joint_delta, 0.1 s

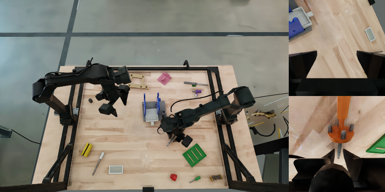R joints 11 103 51 -25 -18 146, -115 -142 16, -33 16 -93, -66 -74 11, 21. L joints 15 91 83 -73 29 -143, -2 139 213, -43 -27 -86, -84 46 28, 79. Camera -302 28 1027, 42 -1 -91, 0 -100 1

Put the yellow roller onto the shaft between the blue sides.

R492481506470499492501 L500500500500500500501
